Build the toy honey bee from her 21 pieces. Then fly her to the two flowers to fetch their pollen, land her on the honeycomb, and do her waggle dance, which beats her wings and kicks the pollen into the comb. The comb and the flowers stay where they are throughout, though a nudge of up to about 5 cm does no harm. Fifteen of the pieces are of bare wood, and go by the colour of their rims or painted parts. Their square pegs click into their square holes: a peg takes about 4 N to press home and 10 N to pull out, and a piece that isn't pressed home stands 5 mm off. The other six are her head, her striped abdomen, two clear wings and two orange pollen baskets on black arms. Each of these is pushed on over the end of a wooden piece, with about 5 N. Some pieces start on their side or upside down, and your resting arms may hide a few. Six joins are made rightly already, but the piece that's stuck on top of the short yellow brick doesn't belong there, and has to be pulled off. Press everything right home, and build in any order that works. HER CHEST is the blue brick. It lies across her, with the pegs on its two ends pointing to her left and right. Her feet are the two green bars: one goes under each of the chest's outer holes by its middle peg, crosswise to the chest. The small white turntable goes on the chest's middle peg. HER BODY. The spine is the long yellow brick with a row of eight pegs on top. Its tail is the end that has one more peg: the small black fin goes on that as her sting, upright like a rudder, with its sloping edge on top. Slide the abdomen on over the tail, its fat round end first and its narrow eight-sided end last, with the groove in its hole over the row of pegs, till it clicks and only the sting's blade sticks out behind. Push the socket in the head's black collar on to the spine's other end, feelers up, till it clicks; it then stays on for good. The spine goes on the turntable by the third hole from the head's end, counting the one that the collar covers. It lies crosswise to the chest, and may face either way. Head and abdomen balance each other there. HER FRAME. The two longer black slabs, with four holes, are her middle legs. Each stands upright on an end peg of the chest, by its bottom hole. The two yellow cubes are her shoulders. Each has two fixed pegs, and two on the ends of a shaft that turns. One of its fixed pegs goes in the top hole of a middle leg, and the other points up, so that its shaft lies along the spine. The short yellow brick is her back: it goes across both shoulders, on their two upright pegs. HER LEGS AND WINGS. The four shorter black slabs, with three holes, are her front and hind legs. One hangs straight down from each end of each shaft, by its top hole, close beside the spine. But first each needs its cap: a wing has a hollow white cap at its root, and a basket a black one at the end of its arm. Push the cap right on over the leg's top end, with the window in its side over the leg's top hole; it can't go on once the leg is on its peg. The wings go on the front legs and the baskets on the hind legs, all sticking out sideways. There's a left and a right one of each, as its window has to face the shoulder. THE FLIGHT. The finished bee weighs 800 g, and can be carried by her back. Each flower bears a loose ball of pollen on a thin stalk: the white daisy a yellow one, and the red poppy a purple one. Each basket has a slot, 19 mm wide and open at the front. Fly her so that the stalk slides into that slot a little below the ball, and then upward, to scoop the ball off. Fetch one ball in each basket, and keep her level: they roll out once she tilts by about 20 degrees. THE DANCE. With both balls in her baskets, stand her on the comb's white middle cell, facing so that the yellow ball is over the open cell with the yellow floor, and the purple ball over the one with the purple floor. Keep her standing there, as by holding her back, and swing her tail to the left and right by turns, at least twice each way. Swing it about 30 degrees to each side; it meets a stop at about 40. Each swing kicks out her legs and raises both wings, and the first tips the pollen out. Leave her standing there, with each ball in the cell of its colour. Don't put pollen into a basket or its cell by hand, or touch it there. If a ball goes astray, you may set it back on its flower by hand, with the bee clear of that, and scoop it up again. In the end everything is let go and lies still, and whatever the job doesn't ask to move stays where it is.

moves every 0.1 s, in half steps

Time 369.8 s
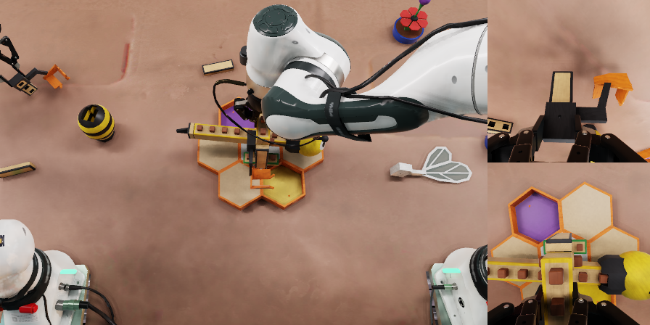C569 R510713358499600501600501495032e606600299 L344731402543585470570489570038e358614329

L576500534506488498490
L580498536506488498490
L588496538506486498490
L574496532504488498490
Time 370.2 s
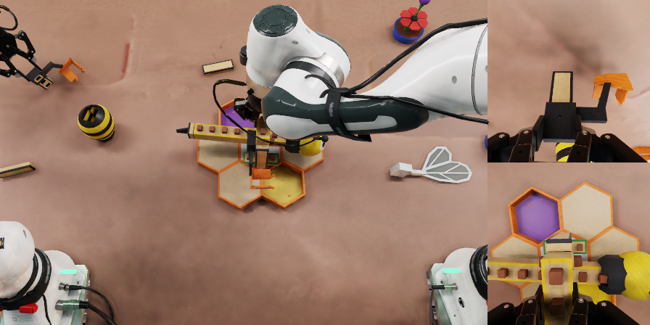C569 R510713358499600501600501495032e606600299 L355731406545585474568486572038e361612328

L578496530504488498490
L582496530504488498490
L590496532504486496490
L574496526502488498490
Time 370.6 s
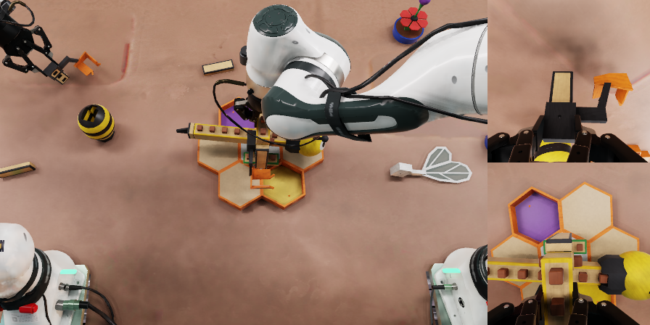C569 R510713358499600501600501495032e606600299 L367730410547585477565484574038e364611328

L578494524502486496490
L582492524502486496490
L592492526504484496490
L576494520502486498490
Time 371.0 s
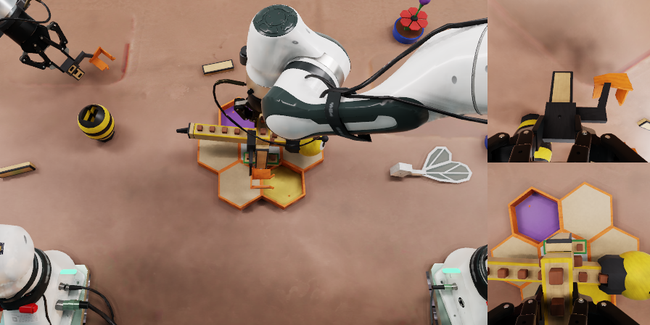C569 R510713358499600501600501495032e606600299 L378730412550584479562482576038e367610327

L580492518502486496490
L586490516502486496490
L594490518502484494490
L576492516500486496490
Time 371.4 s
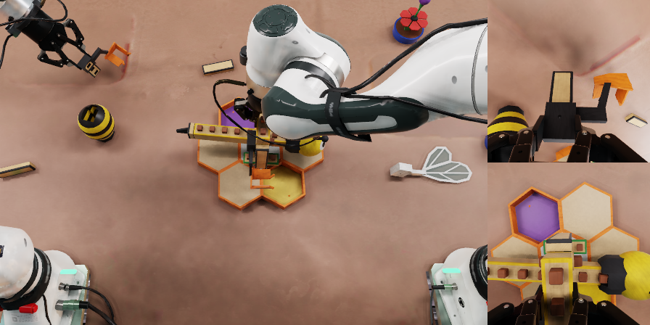C569 R510713358499600501600501495032e606600299 L390729414552583482559480579038e370609326

L580490512500486496490
L584490512500484496490
L594488512500484494490
L578490508500486496490
